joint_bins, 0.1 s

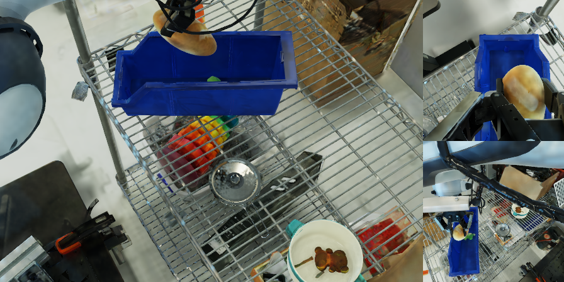R joints 24 49 1 -65 18 98 48, 589 367 235, -38 20 -91, 47 88 0, 46. Camera 341 -244 931, 24 44 -86, 88 -48 0

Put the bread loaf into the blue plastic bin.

128 133 128 128 129 132 128 17
